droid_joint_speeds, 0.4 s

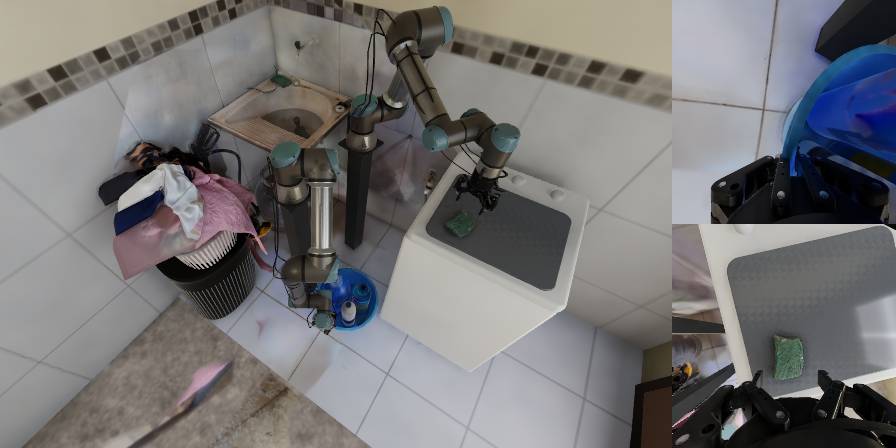R joints 245 -67 90 -113 -90 68, -624 -84 147, 0 1 -100, -100 5 0, 87. L joints 223 45 49 -167 -81 -66, -323 319 -803, 9 -33 -94, 29 -90 34, 9. Camera -784 774 1001, 42 -44 -79, -72 -69 0

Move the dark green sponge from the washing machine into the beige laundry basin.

[0.00, 0.01, 0.02, -0.02, 0.00, 0.00, 0.00, 0.00, 0.00, 0.00, 0.00, 0.00, 0.00, 1.00]
